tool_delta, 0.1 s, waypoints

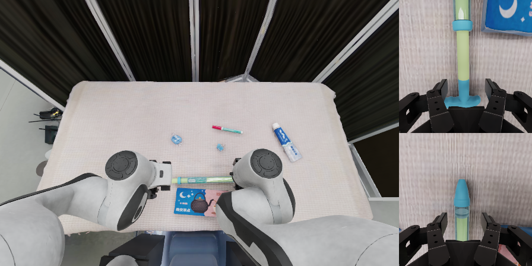R 149 694 76, 0 100 0, 3 0 -100, 52. L -171 696 68, 0 100 -1, 3 -1 -100, 56. Camera 749, 0 93 37, 100 0 0

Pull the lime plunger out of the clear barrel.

R498496526500499500501 L498496524501500500501
